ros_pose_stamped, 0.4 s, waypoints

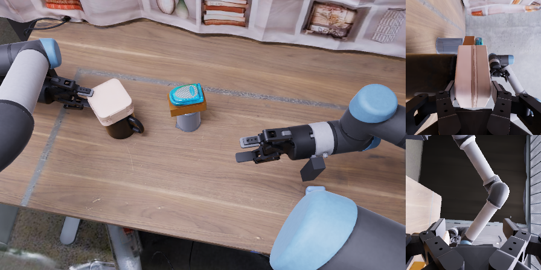R 449 -42 270, -32 95 1, -6 -3 100, 85. L 593 378 141, -1 -100 -4, -1 -4 100, 51. Camera 93 -21 1045, 44 8 -90, 17 -99 0
right_pose: {position: {x: 0.4494, y: -0.0420, z: 0.2697}, orientation: {x: 0.139, y: -0.690, z: -0.704, w: 0.093}}
right_gripper: {position: 0.0848}
left_pose: {position: {x: 0.5933, y: 0.3778, z: 0.1408}, orientation: {x: 0.721, y: -0.005, z: 0.000, w: 0.693}}
left_gripper: {position: 0.0512}

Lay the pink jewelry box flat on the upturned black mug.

right_pose: {position: {x: 0.4492, y: -0.0421, z: 0.2696}, orientation: {x: 0.142, y: -0.690, z: -0.704, w: 0.090}}
right_gripper: {position: 0.0846}
left_pose: {position: {x: 0.5933, y: 0.3772, z: 0.1404}, orientation: {x: 0.721, y: -0.003, z: -0.002, w: 0.693}}
left_gripper: {position: 0.0846}
